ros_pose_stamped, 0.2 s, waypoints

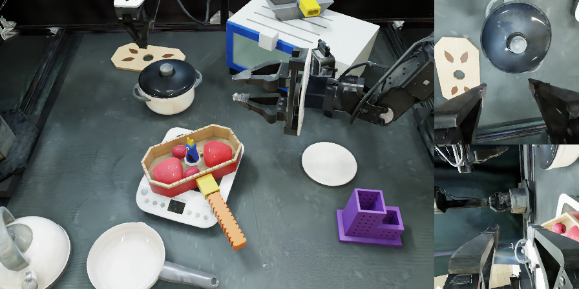R 19 -21 159, 32 94 -8, -6 -7 -100, 33. L 189 154 146, -1 -5 -100, -99 11 1, 49. Camera -425 2 559, 63 2 -77, 1 -100 -2
right_pose: {position: {x: 0.0190, y: -0.0215, z: 0.1588}, orientation: {x: -0.724, y: 0.132, z: -0.099, w: 0.670}}
right_gripper: {position: 0.0333}
left_pose: {position: {x: 0.1887, y: 0.1541, z: 0.1462}, orientation: {x: 0.666, y: -0.745, z: 0.014, w: 0.022}}
left_gripper: {position: 0.0493}

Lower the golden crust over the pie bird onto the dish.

right_gripper: {position: 0.0315}
left_pose: {position: {x: 0.2211, y: 0.1720, z: 0.1190}, orientation: {x: 0.654, y: -0.756, z: 0.003, w: 0.014}}
left_gripper: {position: 0.0499}
